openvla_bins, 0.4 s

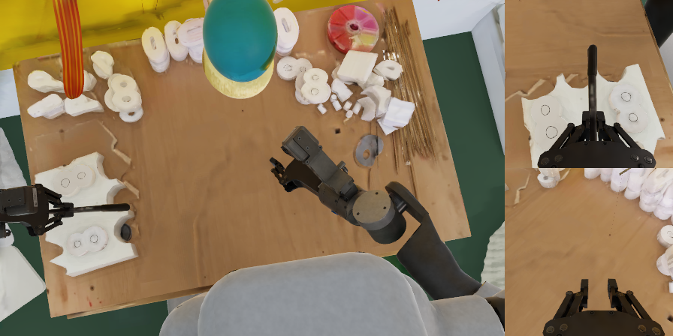R 53 -21 1159, -55 -39 74, 67 -73 12, 25. L -331 76 1142, 74 5 67, 7 99 -15, 9. Camera 1248, 0 -16 -99

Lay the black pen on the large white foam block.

151 119 137 129 137 183 77 109 138 151 128 128 128 0
